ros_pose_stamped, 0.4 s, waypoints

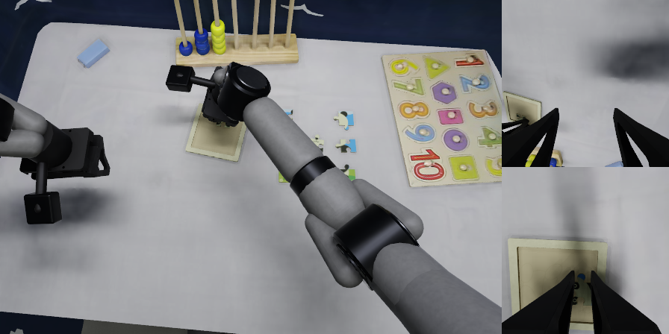R 537 117 19, 3 34 -94, 98 -18 -3, 18. L 381 311 124, -1 -17 -98, 0 98 -17, 60. Camera 163 34 777, 33 1 -94, 1 -100 -1
right_pose: {position: {x: 0.5372, y: 0.1167, z: 0.0185}, orientation: {x: -0.758, y: -0.629, z: -0.120, w: 0.121}}
right_gripper: {position: 0.0176}
left_pose: {position: {x: 0.3812, y: 0.3109, z: 0.1238}, orientation: {x: -0.002, y: -0.996, z: 0.088, w: 0.007}}
left_gripper: {position: 0.0599}

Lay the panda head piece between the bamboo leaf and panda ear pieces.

right_pose: {position: {x: 0.5351, y: 0.1160, z: 0.0138}, orientation: {x: -0.759, y: -0.628, z: -0.115, w: 0.128}}
right_gripper: {position: 0.0184}
left_pose: {position: {x: 0.3815, y: 0.3106, z: 0.1236}, orientation: {x: -0.002, y: -0.996, z: 0.087, w: 0.002}}
